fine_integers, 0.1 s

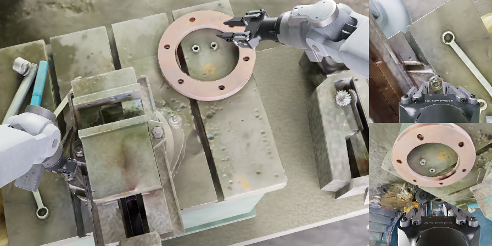R 650 -204 178, 52 57 -64, -74 68 0, 35. L 433 247 42, -1 0 -100, 51 86 0, 30. Camera 97 35 1199, 32 -8 -94, -25 -97 0
64993,-20388,17750,-9285,21087,4348,3521,43306,24716,4209,-8332,-30226,-41,2998

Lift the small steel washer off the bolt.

65019,-20383,17771,-9287,21089,4350,3652,43444,24652,3807,-8343,-30251,-63,3071
